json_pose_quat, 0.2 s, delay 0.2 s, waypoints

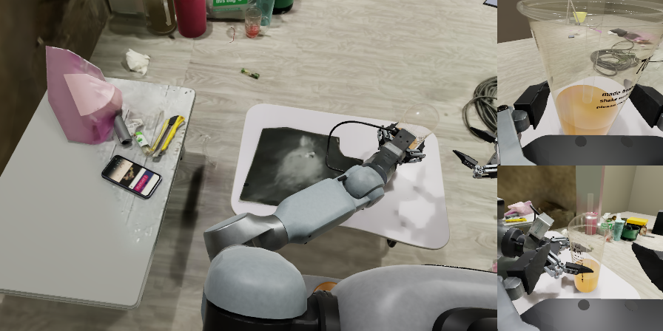R 517 -285 178, 58 81 -6, 82 -58 0, 92. L 589 -202 81, 79 -56 -25, -58 -81 0, 84. Camera -34 232 923, 47 1 -88, 12 -99 5
{"right": {"position": [0.517, -0.285, 0.178], "rotation": [0.315, -0.646, -0.334, -0.610], "gripper": 0.092}, "left": {"position": [0.589, -0.202, 0.081], "rotation": [0.188, 0.753, -0.241, 0.583], "gripper": 0.084}}

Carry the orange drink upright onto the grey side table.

{"right": {"position": [0.518, -0.285, 0.178], "rotation": [0.315, -0.646, -0.333, -0.610]}, "left": {"position": [0.586, -0.194, 0.094], "rotation": [0.187, 0.753, -0.243, 0.583], "gripper": 0.080}}
